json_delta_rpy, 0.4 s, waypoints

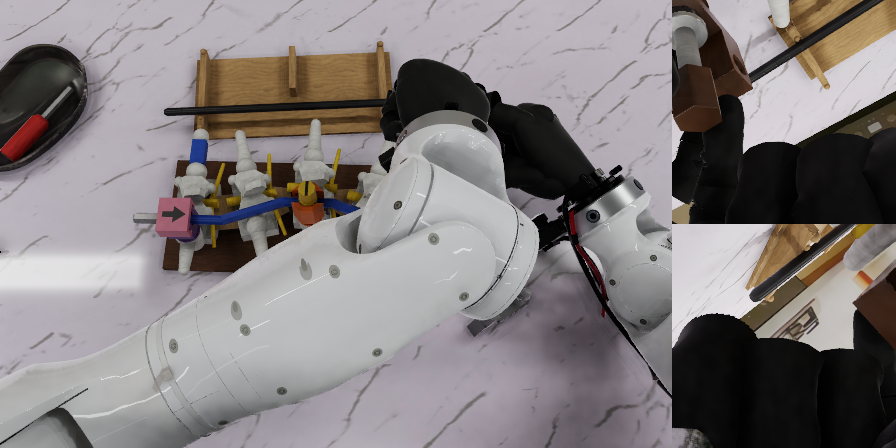R 472 -117 88, 3 99 -14, -100 3 -3, 18, tips -12 -129 205, -5 -150 197, -24 -125 103, -9 -127 94, 10 -120 89. L 447 -94 129, 1 -18 -98, 100 5 0, 26, tips -5 142 196, 0 168 189, -15 136 94, 0 135 82, 16 127 79. Camera 151 -2 700, 35 2 -93, 0 -100 -2

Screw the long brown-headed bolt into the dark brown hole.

{"right": {"position": {"x": 0.8, "y": 0.0, "z": -0.4}, "rotation": {"roll": -0.1, "pitch": 0.0, "yaw": -0.1}, "grip": 0.00, "thumb": {"thumb_x": -0.3, "thumb_y": 0.3, "thumb_z": 0.2}, "index": {"index_x": -0.1, "index_y": -0.2, "index_z": 0.1}}, "left": {"position": {"x": -1.6, "y": -2.1, "z": 0.7}, "rotation": {"roll": 0.0, "pitch": -0.1, "yaw": -0.1}, "grip": 0.00, "thumb": {"thumb_x": 6.3, "thumb_y": 6.6, "thumb_z": -4.2}, "index": {"index_x": 3.2, "index_y": -6.7, "index_z": -4.1}}}
